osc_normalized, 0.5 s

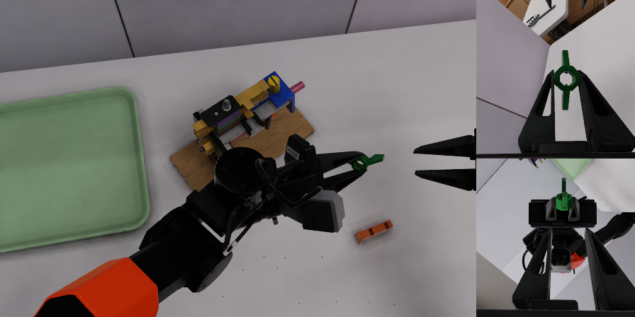R 281 -214 261, 30 84 -44, -71 -11 -69, 28. L 307 -137 224, 24 -97 -9, -71 -11 -70, 19. Camera 71 47 912, 36 -5 -93, -14 -99 0

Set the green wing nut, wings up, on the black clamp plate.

[0.062, 0.114, -0.069, 0.021, -0.006, 0.001, 0.61, 0.000, 0.000, 0.000, 0.000, 0.000, 0.000, 1.00]
